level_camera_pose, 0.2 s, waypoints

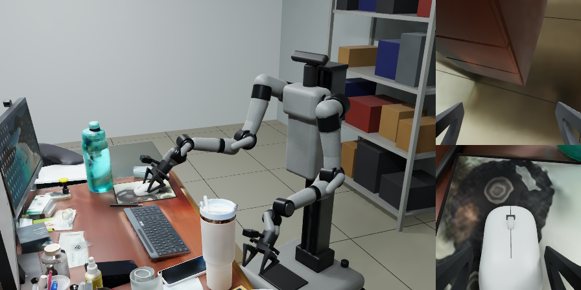R -296 803 1687, -64 71 -28, -40 0 92, 69. L 124 931 1304, -49 67 -55, -60 20 77, 89. Base. Camera 828, 0 34 94, 100 0 0
R426701672436571472460500592069 L531733576451567445440520577089 B500500500

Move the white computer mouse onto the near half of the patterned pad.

R426701672436572472460500591048 B500500499
